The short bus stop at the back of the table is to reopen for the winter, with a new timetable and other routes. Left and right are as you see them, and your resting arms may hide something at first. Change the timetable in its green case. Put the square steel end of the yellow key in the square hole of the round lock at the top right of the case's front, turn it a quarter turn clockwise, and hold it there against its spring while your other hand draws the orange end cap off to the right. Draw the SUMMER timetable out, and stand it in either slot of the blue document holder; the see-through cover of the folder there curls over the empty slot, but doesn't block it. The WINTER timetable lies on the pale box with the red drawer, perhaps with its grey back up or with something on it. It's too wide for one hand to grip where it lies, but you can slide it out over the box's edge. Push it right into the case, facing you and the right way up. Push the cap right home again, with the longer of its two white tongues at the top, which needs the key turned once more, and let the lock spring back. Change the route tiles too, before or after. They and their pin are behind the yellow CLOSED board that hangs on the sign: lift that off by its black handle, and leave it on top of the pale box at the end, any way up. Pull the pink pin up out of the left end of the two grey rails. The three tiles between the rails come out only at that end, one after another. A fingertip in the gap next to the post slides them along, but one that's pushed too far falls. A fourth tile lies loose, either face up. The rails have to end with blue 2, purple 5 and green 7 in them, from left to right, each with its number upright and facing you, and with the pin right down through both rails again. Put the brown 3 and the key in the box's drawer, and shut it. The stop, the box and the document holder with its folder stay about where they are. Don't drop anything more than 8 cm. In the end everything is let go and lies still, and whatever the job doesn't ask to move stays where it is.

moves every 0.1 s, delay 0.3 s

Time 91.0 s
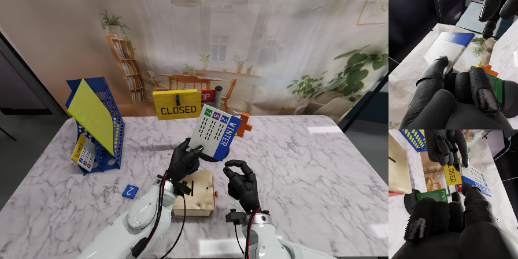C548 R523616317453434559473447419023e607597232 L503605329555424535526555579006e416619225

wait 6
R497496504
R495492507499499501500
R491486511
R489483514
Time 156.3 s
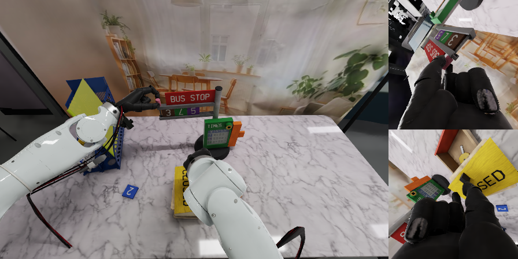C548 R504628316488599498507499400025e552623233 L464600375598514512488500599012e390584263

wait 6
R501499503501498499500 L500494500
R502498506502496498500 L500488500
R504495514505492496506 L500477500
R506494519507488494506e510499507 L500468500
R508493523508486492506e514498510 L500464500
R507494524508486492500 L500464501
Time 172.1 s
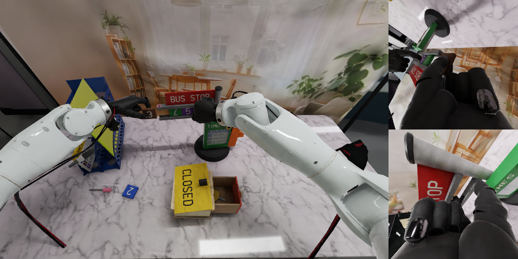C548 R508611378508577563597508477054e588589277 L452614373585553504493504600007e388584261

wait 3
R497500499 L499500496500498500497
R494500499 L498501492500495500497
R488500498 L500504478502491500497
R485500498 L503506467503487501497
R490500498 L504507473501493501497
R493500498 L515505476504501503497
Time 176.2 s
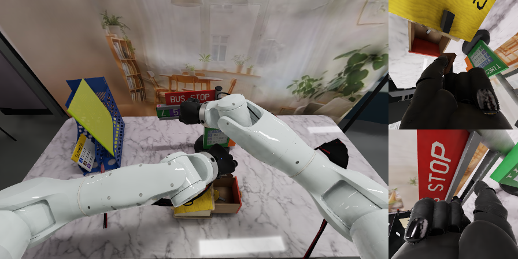C548 R496611376508577563597508477054e581591280 L522634320527596495540493591007e414595276

L502532498
L501530498
L500520497
L501517497
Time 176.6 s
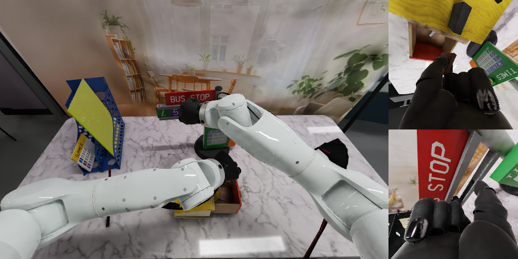C548 R496611376508577563597508477054e581591280 L525643319524597494542496591007e419597276

L502516498
L500516498
L500513498
L501509499
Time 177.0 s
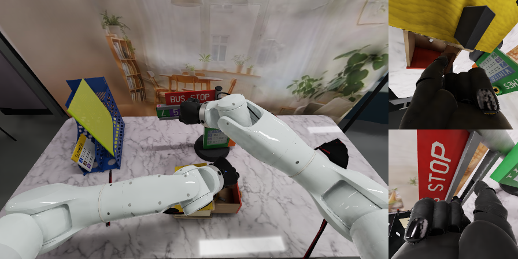C548 R496611376508577563597508477054e581591280 L526651319523597494542496591007e420599275

L501508498
L502508498
L501509498
L501509498
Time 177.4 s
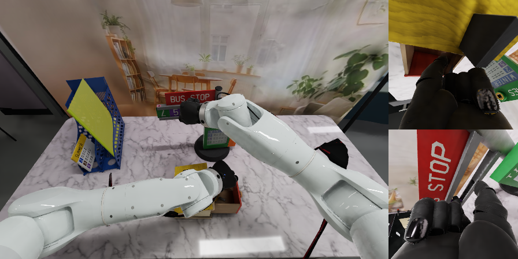C548 R496611376508577563597508477054e581591280 L525655319523597493542496591007e420600273

L501507499
L501504498
L501501498
L501500498
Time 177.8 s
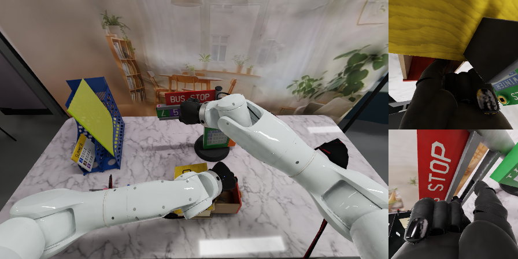C548 R496611376508577563597508477054e581591280 L525658319523597493542496591007e420601273

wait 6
L501500500500500500519
L500500500500500500519
L500500500500499500512
hold
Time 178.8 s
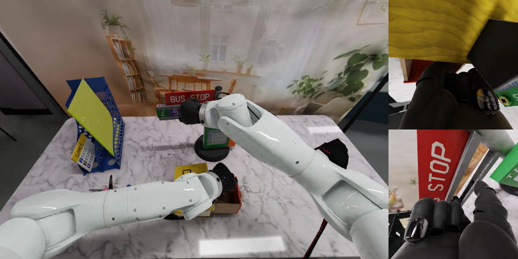C548 R496611376508577563597508477054e581591280 L525659318523597493542496590007e421601273

hold
hold
hold
hold
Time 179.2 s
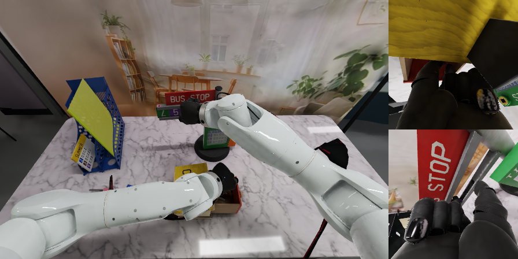C548 R496611376508577563597508477054e581591280 L526658318523597494542496591019e421601273

hold
L500493500
L500486500
L500468502
L500453504
L497442506
L492439506502499497500
L480455507502496494500
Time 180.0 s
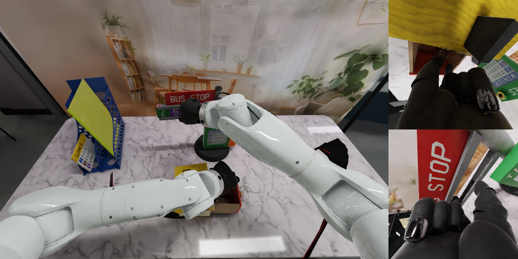C548 R496611376508577563597508477054e581591280 L525651317522597492542498591019e420599274

L470473508501493491500
L463485507500492491500
L474491504500495495500
L474493504500495494500
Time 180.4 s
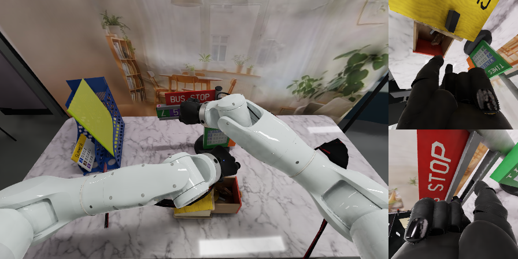C548 R496611376508577563597508477054e581591280 L521632318528596494539494592019e414594276

L469491505500494492500
L460491507500492491500
L472494504500494494500
L472495505500494494500
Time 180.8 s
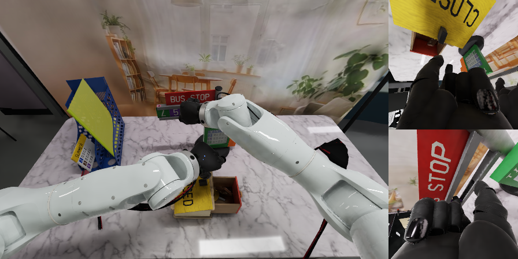C548 R496611376508577563597508477054e581591280 L510628319538592497531490595019e402593268

L469492506500493492500
L460492509500492492500
L472495506500494494500
L473495509500494494500
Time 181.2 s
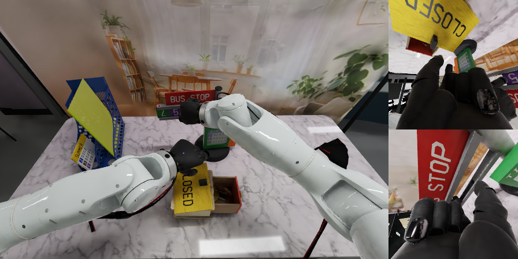C548 R496611376508577563597508477054e581591280 L499625321549587501522487597019e391590259

L470492512499494491500
L463492517499493491500
L473496513499494495500e490492483
L475497516499494495500e493495487
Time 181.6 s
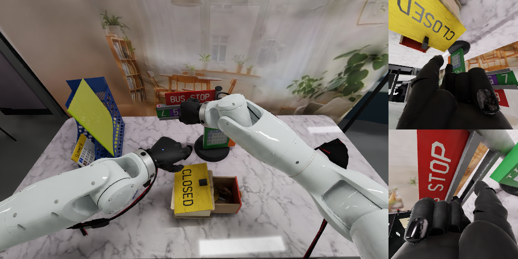C548 R496611376508577563597508477054e581591280 L488622323558581504512486598019e384586249

L475494520498494491500
L467494526498492490500
L477496518499495494500
L480497521499495495500
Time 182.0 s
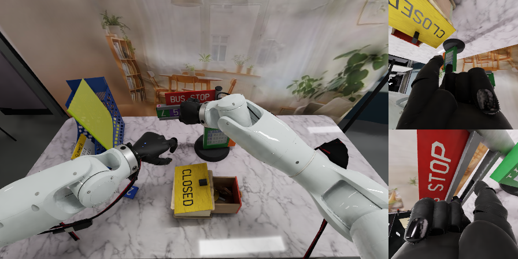C548 R496611376508577563597508477054e581591280 L479619328565576507504487599019e379582243

L480495527498495492500
L475495533498493491500
L483496524499495494500
L485495524499496494500
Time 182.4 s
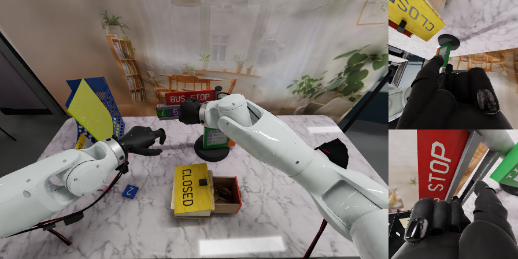C548 R496611376508577563597508477054e581591280 L469618337573567511494491599019e378580241

L485494530498496491500
L480493537498494490500
L486494526499495494500
L486494526499496494500
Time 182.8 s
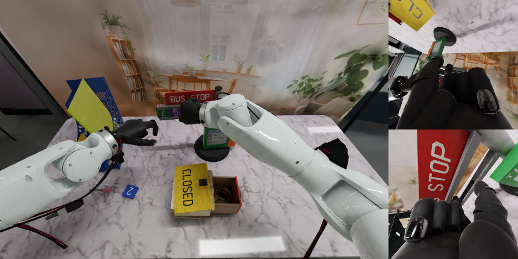C548 R496611376508577563597508477054e581591280 L462617346579559513487495599019e379582242

L486494529498497492500
L483494532499496493500
L487493527499497494500
L494493522499501496500
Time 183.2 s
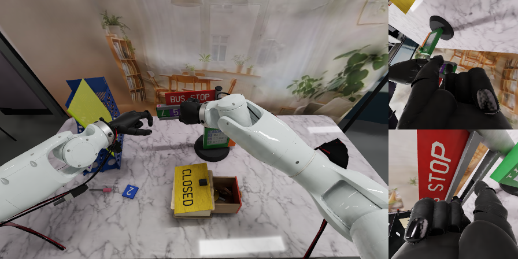C548 R496611376508577563597508477054e581591280 L456616357584551516481500598019e382585246

L498492519500504497500
L499492516501505498500
L499494513500504499500
L499495511500503499500
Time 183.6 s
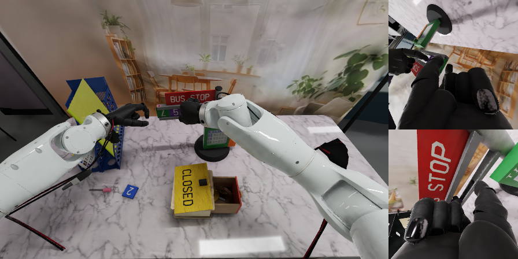C548 R496611376508577563597508477054e581591280 L452614366588545515481503598019e385587251

L500495510500503499500
L500496508
L501496507501503499500
L502496507501505499500
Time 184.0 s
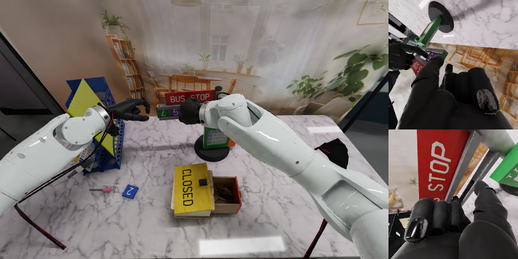C548 R496611376508577563597508477054e581591280 L452613370589544510487504599019e388587256

L500497507500503500500
L500496505
L500497502
hold
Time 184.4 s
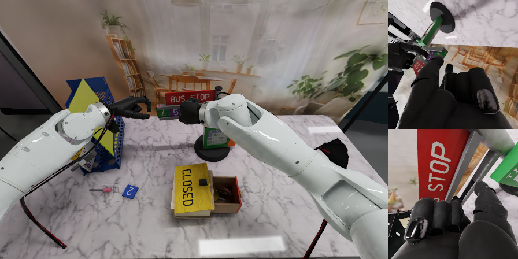C548 R496611376508577563597508477054e581591280 L453612373590544505492504600019e390588259

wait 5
L506501501
L512502501
L517503501
L517502501
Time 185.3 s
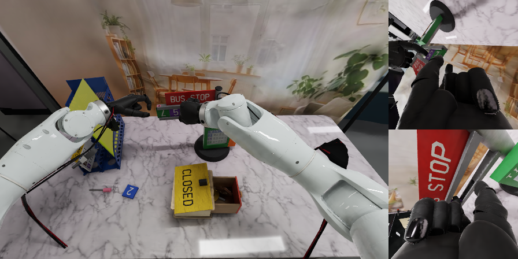C548 R496611376508577563597508477054e581591280 L453612374590544505492504600019e391587261

L516502501
L512502502
L509501501
L507500501
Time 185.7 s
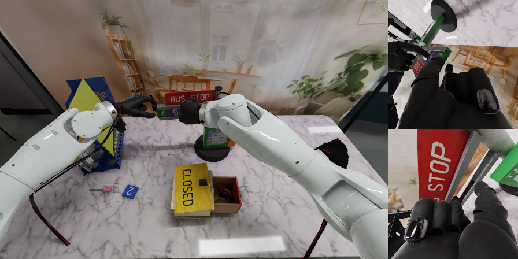C548 R496611376508577563597508477054e581591280 L459613374590544505492504600019e392589262

L507501501
L508501501
L508501501
L506500501
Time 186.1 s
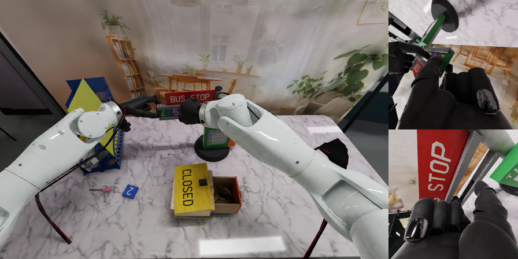C548 R496611376508577563597508477054e581591280 L462613375590544505492504600019e394590263

L503500501
hold
L500500500500500500479
L500500500500500500479
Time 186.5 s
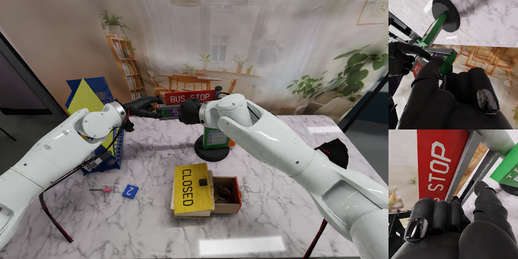C548 R496611376508577563597508477054e581591280 L464614375590544505493504600019e395590264

hold
hold
hold
hold
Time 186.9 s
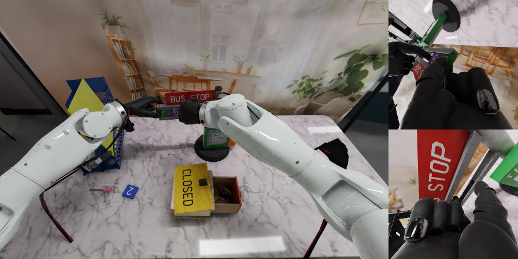C548 R496611376508577563597508477054e581591280 L465614375590543505493504600007e395590264

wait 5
L495500500
L491500499
L483500499
L480499498
L484500499
L487500499
L487500499
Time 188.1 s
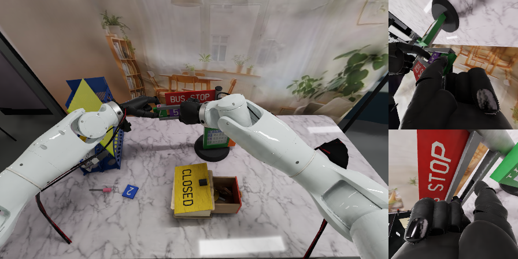C548 R496611376508577563597508477054e581591280 L461614374590544505493504600007e394589263

L487500499
L489500499
L491500499
L492500499
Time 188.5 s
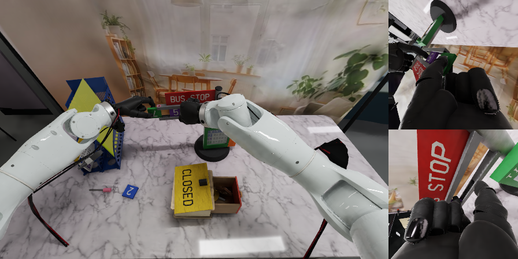C548 R496611376508577563597508477054e581591280 L457614374590544505493504600007e392589262

L492500499
L491500499
L494500500
L497500500
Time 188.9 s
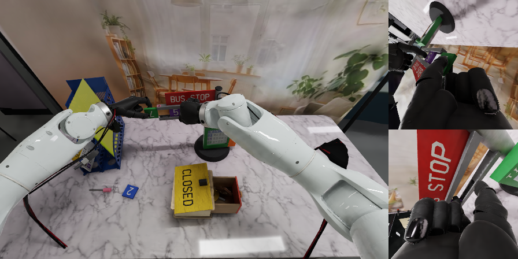C548 R496611376508577563597508477054e581591280 L453614373590544505493504600007e391588261

hold
hold
R497500500
R493500500
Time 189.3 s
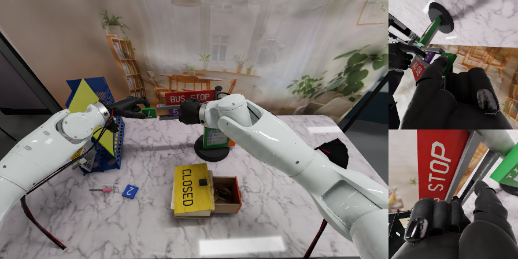C548 R496611376508577563597508477054e580591280 L451614373590544505493504600007e390588260

R488501499
R487501499
R485501498 L499500496500498500497
R485500499 L499501491500496500497
R485501499 L498505481500491501497
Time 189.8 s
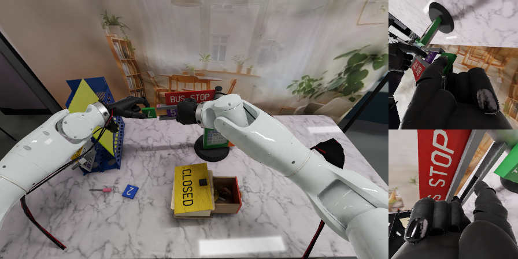C548 R493611375508577563597509477054e578592280 L451614373590544505493504600007e390588260

R485501499 L497508473500486502497
R488501499 L500519474498491510497
R491500499 L503528479495497516497
R498500494 L504529488495499518497
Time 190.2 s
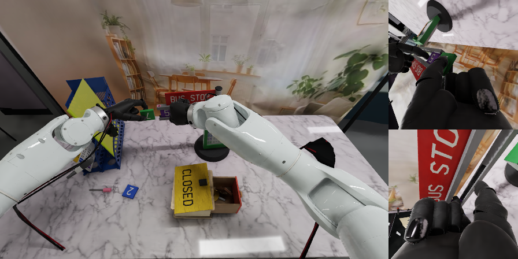C548 R486611375508577563597509477054e574592282 L450614369589544515482504598007e387587255

R502500488 L505527492495500518497
R507502477500500502500 L506526494495501518497
R512503470499501503500e523508483 L507525494495501517497
R518508471496503507500e525510477 L508525495495501517497
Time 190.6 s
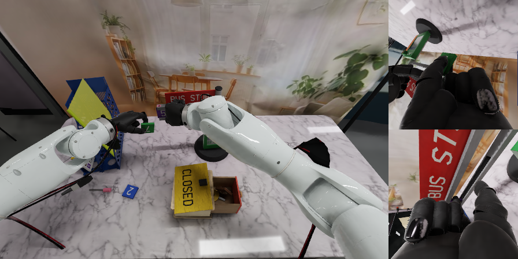C548 R484610373508577564597508477054e573593281 L450625362576563517475505597007e384586250

R521511477494505511500 L508524496495501518497
R526515481492508514492 L509523497495501518497
R528514482491509516492 L509522498496501518497
R529515482491509516491 L510520499496502518497
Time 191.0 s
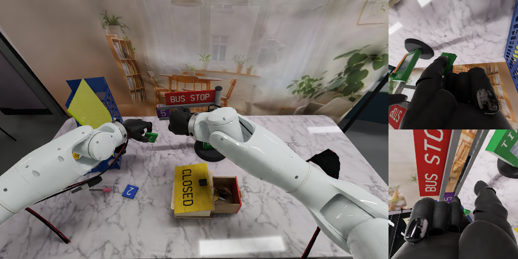C548 R489612363504579561596514474054e581597274 L451636360557582510474506596007e387586255

R529515482492509515495 L510519500495502518497
R528515482491508515494 L510517502495501518497
R528515482491508515500 L511517503495501518497
R529514482491508514494 L513515504496501518497
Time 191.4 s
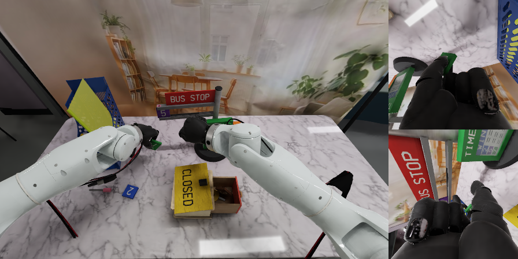C548 R500618356493586550587531461045e588602262 L453646358533594503473507596007e393587263

R529515481490508514500 L513514505496501518497
R529513482490508514494 L513513506495501518497
R529513482490508514500 L513512507495501518497
R529513482489508514494 L514511508496501518497
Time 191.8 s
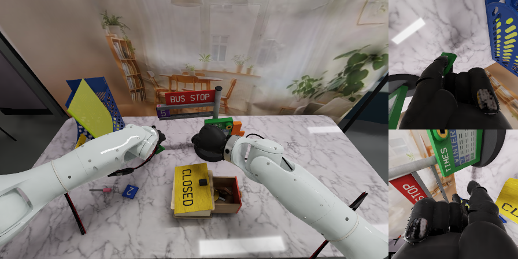C548 R510623349479589540574541447036e595604249 L456653359508600495472507596007e403587274

R530513482489508514500 L514511507496501519497
R530512483489507514494 L513511507496501518497
R530513482489507513500 L513510507496502517497
R530512483489507513500 L509511505497501512497
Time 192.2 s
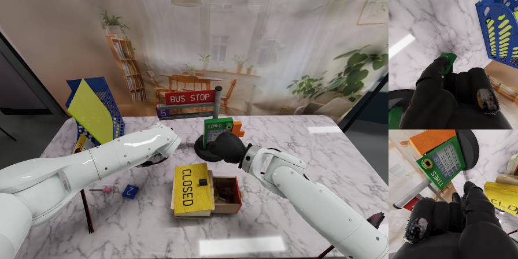C548 R521628342464589529558546433027e601602237 L460659361482597487470508595007e418586283

R530512482489507513500 L507513503498501508497
R529512484489507512494 L502514502500500504497
R526512486490506510494 L502514500
R520509489493505508500e508487488 L501511500
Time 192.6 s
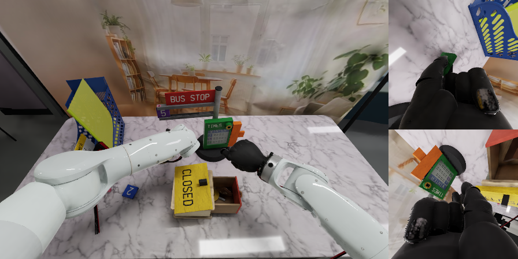C548 R531632335450584520544544422022e606599227 L463663363464592482470508595007e434586288

R517507491494504506500e507489491 L501508500
R514507492495503505500 L501506501
R512505494496502504500 L500505501
R510505495497502503500 L500505500
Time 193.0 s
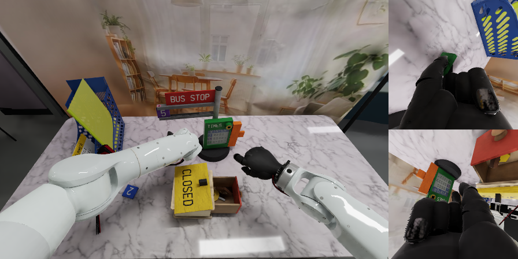C548 R540635330439578513531539413015e609594220 L464668363461590481470507595007e440588287

R509504496497502503500 L501504500
R507503496497501502500 L501503500
R507503497498501502500
R507503497498502503500
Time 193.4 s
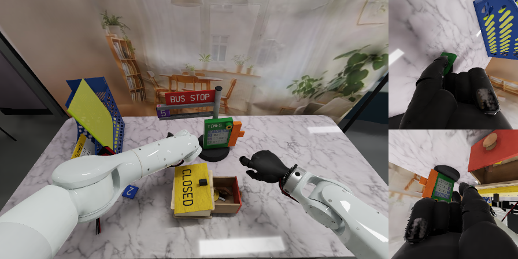C548 R544637327434575511526536410015e610592218 L464670363462590481469507595007e441589287

R507504496498502502500
R504502498
R502501499
hold
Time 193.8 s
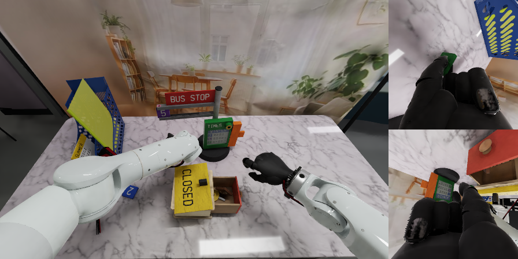C548 R547638326431572510522534408015e611591216 L464671363462590481469507595007e442589286

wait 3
R502502500498500502500 L500500500500500500508
R503504498497501503500
R506509496494502506496 L500500500500500500514
R506512494490503510500
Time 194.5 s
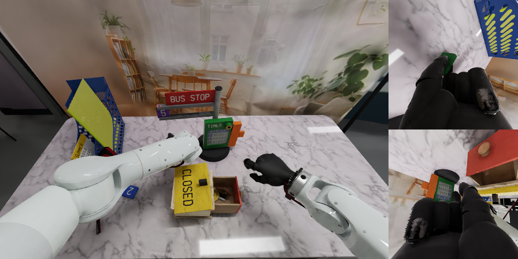C548 R547638325431572509522533408015e611591216 L464671363461590481470507595007e442589286

R509516492488504511500 L500500500500500500496
R510518491487504512500 L500500500500500500492
R510520491487504512500 L500501501
R510520491487504512500 L500501501500500500505
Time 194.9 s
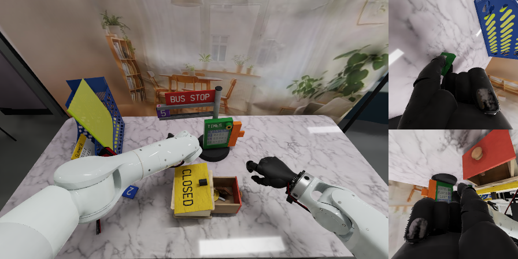C548 R549641323423564504516525404010e611591215 L464671363461590481470507595012e442589286

R509519491487504513500 L500500500499500500506
R510519491487504513500
R509519491487504512500
R509519491487504512500
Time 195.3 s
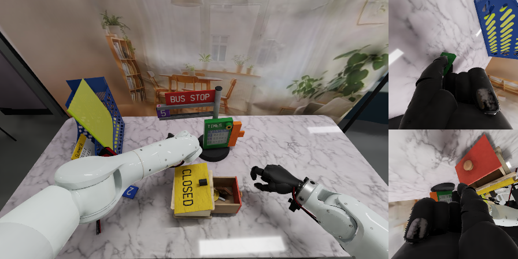C548 R553648320413549498507508401010e610592215 L464671364461590482470506595007e442589286

R502522489488503512492 L500501500
R495527488488503511492
R483525489493502506500 L500500500500500500510
R475521492 L501499500500500500510
